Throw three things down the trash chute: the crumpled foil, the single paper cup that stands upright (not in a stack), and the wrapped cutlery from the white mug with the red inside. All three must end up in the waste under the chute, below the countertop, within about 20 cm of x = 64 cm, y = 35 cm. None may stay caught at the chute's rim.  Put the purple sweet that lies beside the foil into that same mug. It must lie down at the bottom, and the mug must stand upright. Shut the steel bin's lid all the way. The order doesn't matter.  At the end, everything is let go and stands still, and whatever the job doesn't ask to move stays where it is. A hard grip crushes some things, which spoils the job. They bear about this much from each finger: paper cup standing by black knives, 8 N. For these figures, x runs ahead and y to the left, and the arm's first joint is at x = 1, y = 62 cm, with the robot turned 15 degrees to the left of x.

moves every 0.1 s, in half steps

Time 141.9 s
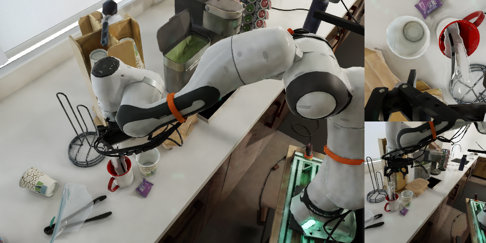C551 R446696391497600507408499461089e562598368

R455506486502498500500
R459506490
R463506491502500500500
R463506493
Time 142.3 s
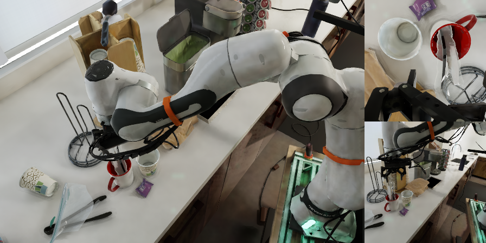C551 R442695388496600507409499458089e560599367

R465506493502500500500
R465506493
R467506495
R472506499
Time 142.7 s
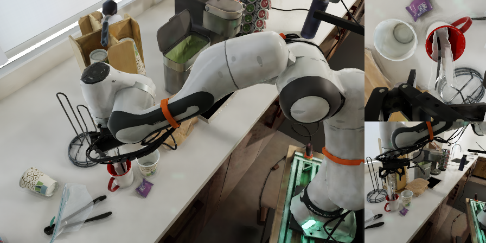C551 R440695386496600507410499457089e559600367

R476508504
R478508506
R481508508
R480506506
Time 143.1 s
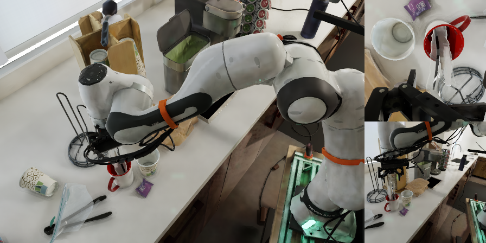C551 R439696386496600508409500458089e557601367

R486504503
R492502503
hold
hold
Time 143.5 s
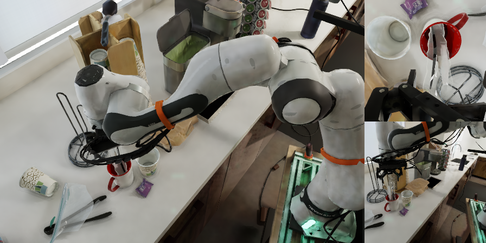C551 R437697386496600508409500459089e556603368

R504496502
R504498502
R504498500
R504498500
